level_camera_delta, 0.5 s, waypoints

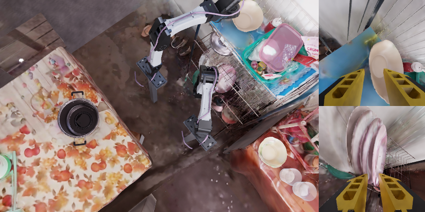R 376 1570 490, 67 58 46, 74 -53 -41, 22. L 370 1060 712, 60 64 49, 80 -55 -26, 38. Camera 1683, 0 98 20, 100 0 0

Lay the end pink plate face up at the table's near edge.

R522505504502505500499 L516536513498500501499
